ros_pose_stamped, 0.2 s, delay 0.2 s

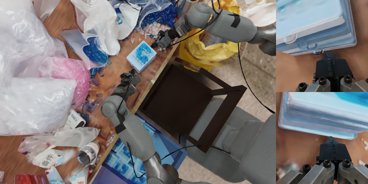R 667 -151 12, 45 56 -70, 89 -20 41, 0. L 675 5 12, 18 -66 -73, -89 20 -41, 0. Camera 546 129 959, 4 -4 -100, -83 -55 -1
right_pose: {position: {x: 0.6673, y: -0.1507, z: 0.0118}, orientation: {x: -0.670, y: -0.631, z: -0.386, w: 0.056}}
right_gripper: {position: 0.0000}
left_pose: {position: {x: 0.6749, y: 0.0052, z: 0.0115}, orientation: {x: 0.528, y: -0.766, z: 0.347, w: 0.119}}
left_gripper: {position: 0.0000}

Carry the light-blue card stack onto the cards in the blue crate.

right_pose: {position: {x: 0.6690, y: -0.1369, z: 0.0078}, orientation: {x: -0.671, y: -0.630, z: -0.386, w: 0.055}}
left_pose: {position: {x: 0.6748, y: -0.0098, z: 0.0060}, orientation: {x: 0.530, y: -0.764, z: 0.347, w: 0.119}}
left_gripper: {position: 0.0003}
